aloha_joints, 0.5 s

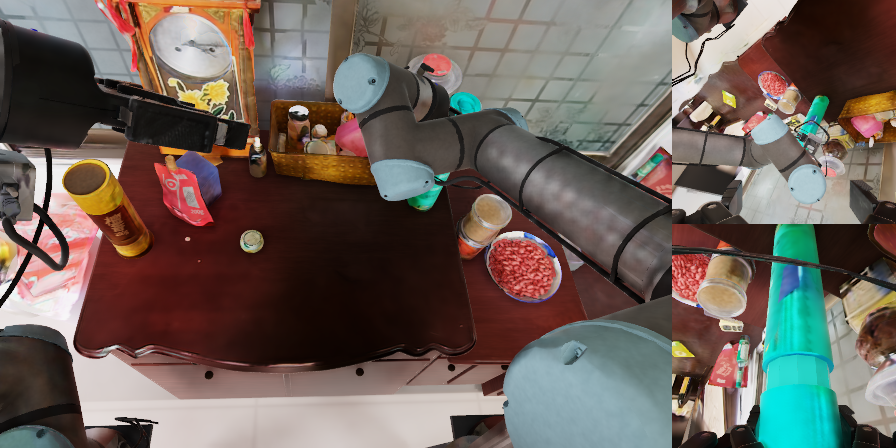R joints 105 -82 109 -136 -142 66, 556 -279 396, 40 -71 -58, 87 50 -1, 61. L joints 25 -133 110 -122 -89 -31, 272 90 658, 36 -72 -59, 64 65 -40, 87. Camera -10 14 959, 51 -8 -86, -3 -100 8
[0.429, -2.313, 1.925, -2.123, -1.548, -0.540, 1.00, 1.839, -1.435, 1.901, -2.374, -2.486, 1.151, 0.70]

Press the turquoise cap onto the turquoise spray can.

[0.429, -2.313, 1.925, -2.123, -1.548, -0.540, 1.00, 1.839, -1.412, 1.935, -2.430, -2.486, 1.152, 0.24]
